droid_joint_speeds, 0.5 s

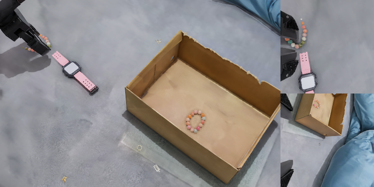R joints 20 -16 -18 -161 -50 81 -20, 373 -216 203, 80 15 -58, 18 -98 -1, 82. L joints -67 56 -75 -54 47 45 -37, 540 509 48, 32 -14 -94, -40 -92 0, 30. Camera 172 -36 840, 41 25 -88, 51 -86 0

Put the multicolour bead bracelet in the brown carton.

[0.00, 0.00, 0.00, 0.00, 0.00, 0.00, 0.00, 0.00, 0.04, -0.15, -0.02, 0.26, -0.04, -0.13, -0.04, 1.00]
